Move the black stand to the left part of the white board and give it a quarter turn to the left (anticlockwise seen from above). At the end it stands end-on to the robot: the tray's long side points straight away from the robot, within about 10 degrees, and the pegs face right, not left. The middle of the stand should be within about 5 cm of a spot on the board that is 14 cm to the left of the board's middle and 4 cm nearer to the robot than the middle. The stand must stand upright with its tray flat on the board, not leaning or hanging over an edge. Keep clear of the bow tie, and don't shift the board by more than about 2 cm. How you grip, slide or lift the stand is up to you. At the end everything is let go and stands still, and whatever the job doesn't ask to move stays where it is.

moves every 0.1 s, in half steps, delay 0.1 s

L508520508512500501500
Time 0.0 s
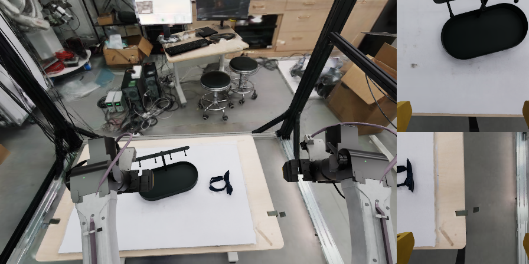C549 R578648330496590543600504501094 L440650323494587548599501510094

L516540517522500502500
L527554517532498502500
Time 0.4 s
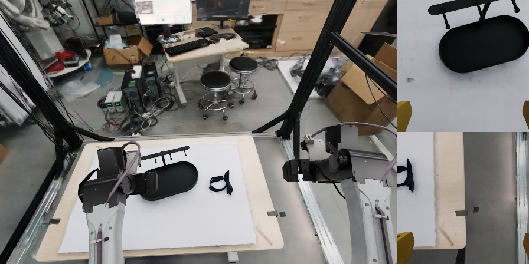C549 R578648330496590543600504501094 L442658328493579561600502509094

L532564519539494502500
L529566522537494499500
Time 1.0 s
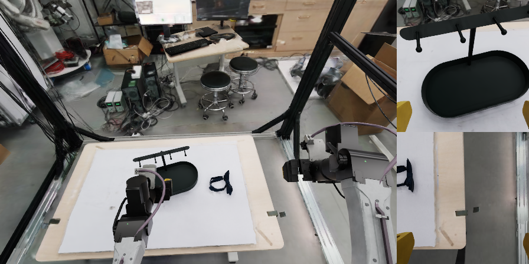C549 R578648330496590543600504501094 L450675338491548587600502509094

L514558533532492502500
L507548522518494501500
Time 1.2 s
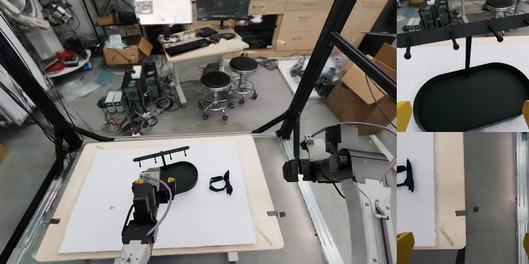C549 R578648330496590543600504501094 L452679342491535593600502509094

L501546519512494501500
L504526526518496501500
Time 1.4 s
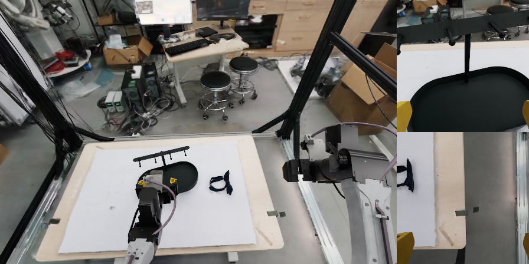C549 R578648330496590543600504501094 L452684344489530595599502511094

L506526526516498500500
L506530518510498501500
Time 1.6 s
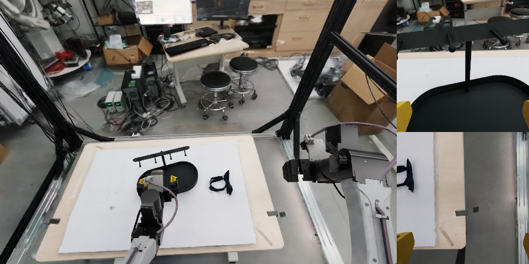C549 R578648330496590543600504501094 L453685347488523597599502512094

L504522516508498500500
L505514514506500500500
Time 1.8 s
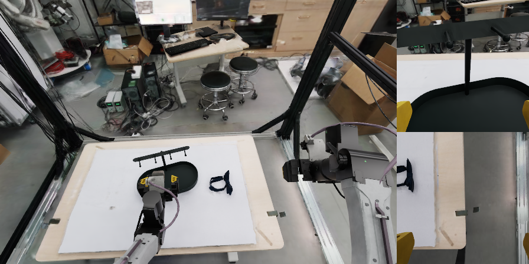C549 R578648330496590543600504501094 L453687348488519597599501512094

L505510514506500502500
L504508516508500502500
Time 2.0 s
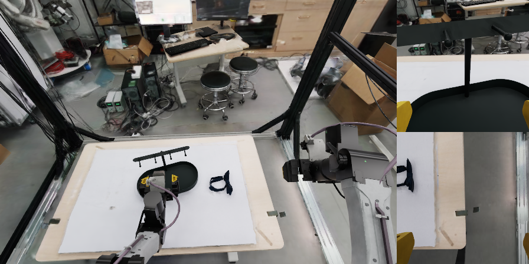C549 R578648330496590543600504501094 L453688350487517598599501513094

L502508515508500502500
L503512513
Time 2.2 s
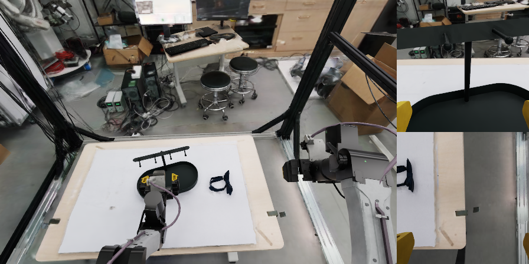C549 R578648330496590543600504501094 L453689351487514598599501513094

L504508507
L503500503
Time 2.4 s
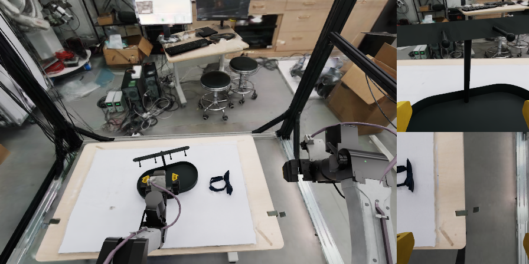C549 R578648330496590543600504501094 L453690352487514598599501513094

L503492503
L503492503
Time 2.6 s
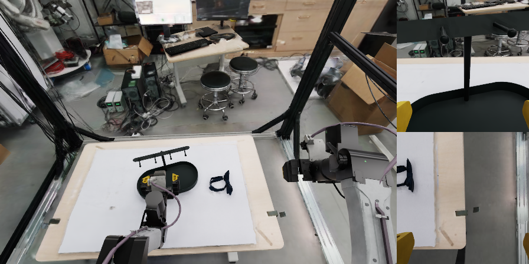C549 R578648330496590543600504501094 L453691352487515598599501513094

L503492503
L503492503
L504494501
L504494501
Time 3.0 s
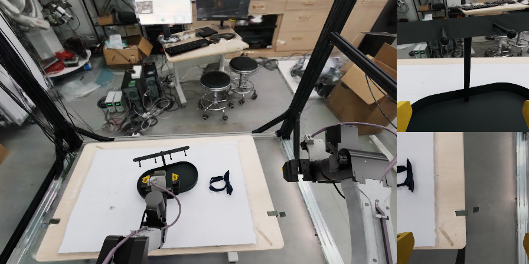C549 R578648330496590543600504501094 L453690352487514598599501513094

L501496502
hold
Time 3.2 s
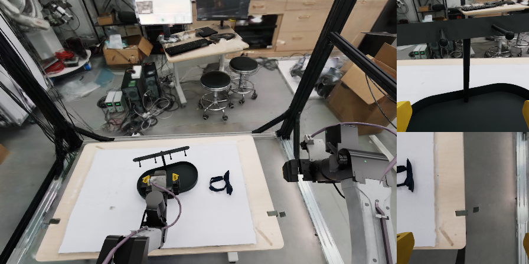C549 R578648330496590543600504501094 L453690352487514598599501513094

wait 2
L499502529508500500494
L496508555512500501494
L495520577512502501490
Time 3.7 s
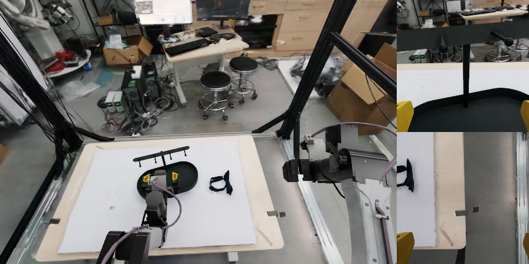C549 R578648330496590543600504501094 L453690354487510599599501513090

L490512586514502502493
L491502566512502501500
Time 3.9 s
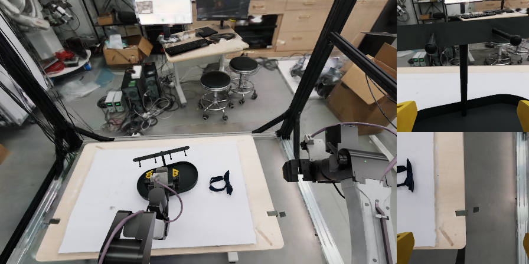C549 R578648330496590543600504501094 L454692361488506599599501512083

L488500563510502501493
L487496567512502501493
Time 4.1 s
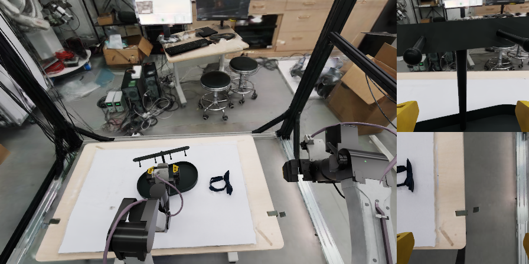C549 R578648330496590543600504501094 L453693366488503599599501512080

L486496569508502500493
L487498559
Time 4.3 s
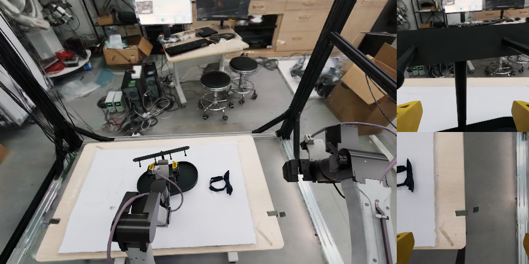C549 R578648330496590543600504501094 L453693372488500599599500512074

L488494545
L489500534
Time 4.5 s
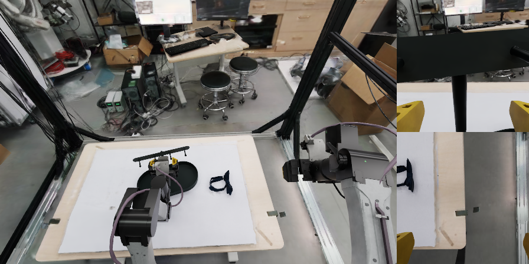C549 R578648330496590543600504501094 L453692376488498599599500512072

L490504522498500499483
L488504513498500499483
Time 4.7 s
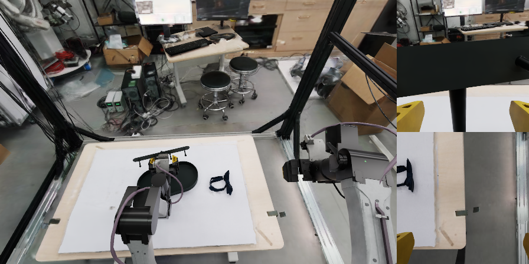C549 R578648330496590543600504501094 L453692378488498599599500512067

L489502510500500500492
L490502508
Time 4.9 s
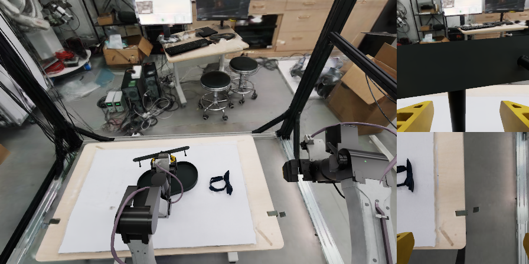C549 R578648330496590543600504501094 L453692378488498599599500512055

L490502508
L490498508
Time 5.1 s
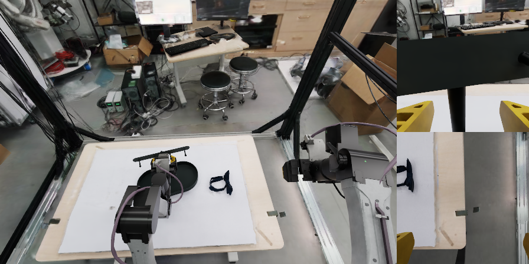C549 R578648330496590543600504501094 L453693379488499599599500512055

L492498506500500500460
L495500505500502500460
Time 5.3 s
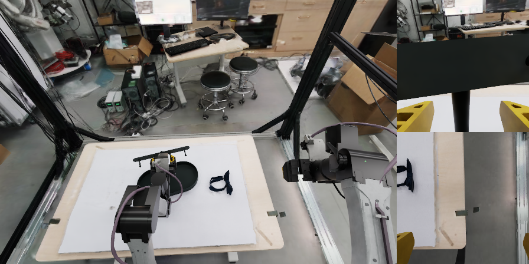C549 R578648330496590543600504501094 L452692379488498599599500513044

L497502503498502499467
L499504502498502499484
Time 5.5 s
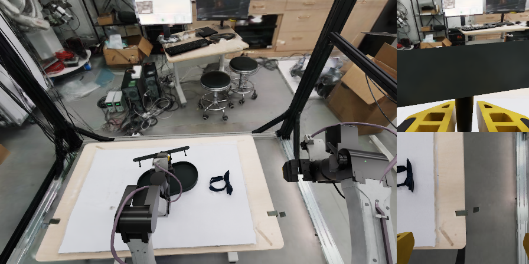C549 R578648330496590543600504501094 L451692379488498599599500512014

L502504501498502499489
L502504501498500499489
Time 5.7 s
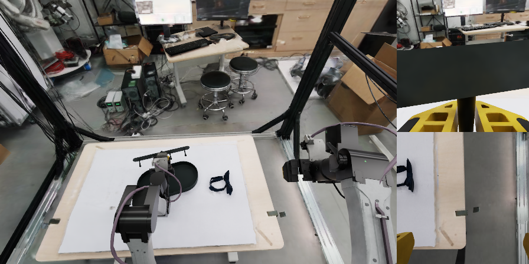C549 R578648330496590543600504501094 L451692380488498599599501512012

L502504501498500499489
L502492501
L502482499
L501462498
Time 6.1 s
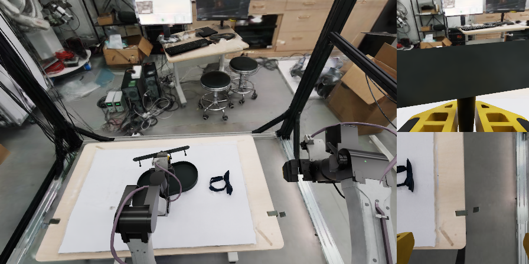C549 R578648330496590543600504501094 L451692380488499599599501512012

L502444494
L502444492
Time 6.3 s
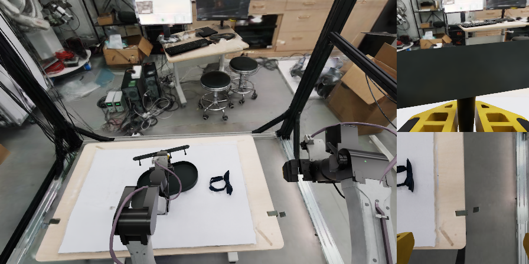C549 R578648330496590543600504501094 L451692380488502599599501512012

L504448493510502501490
L503448495514500502490
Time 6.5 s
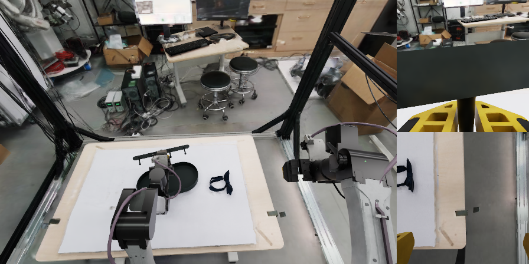C549 R578648330496590543600504501094 L451692380488505599599501512012

L503448495514500502490
L503448495514500502490
L503448495514500502490
L502450494514500502490
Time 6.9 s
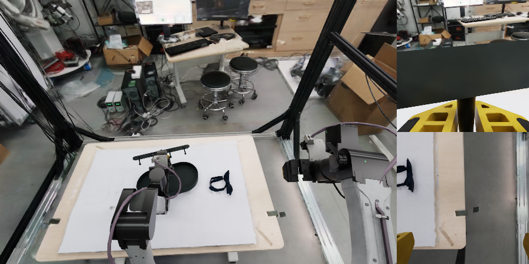C549 R578648330496590543600504501094 L451692380488505599599501512012

L502454494512500501490
L501462496511500499490
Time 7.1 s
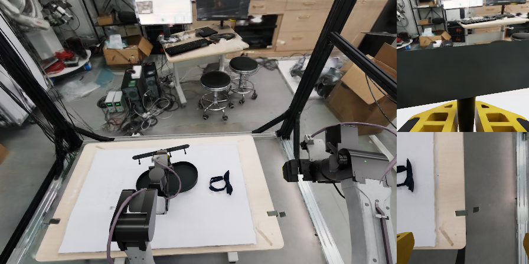C549 R578648330496590543600504501094 L451690380488503599599502512012

L501478498506500500490
L500492500
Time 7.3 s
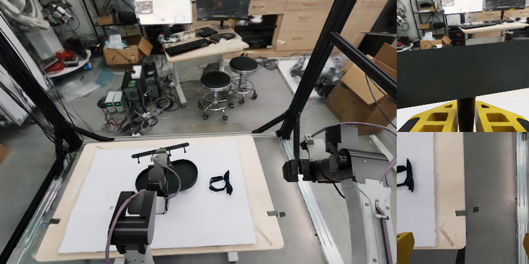C549 R578648330496590543600504501094 L451686380488501599599501512012

hold
hold
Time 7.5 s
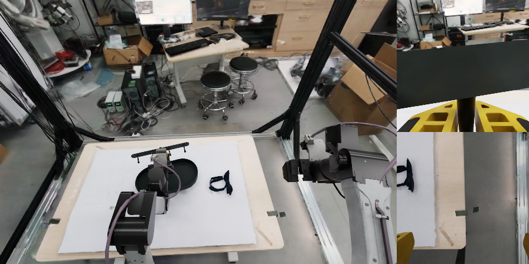C549 R578648330496590543600504501094 L451686380488500599599501512012

L483500494500490500490
L465500485500478500490
L442498475500464500490
L421494469502452499490
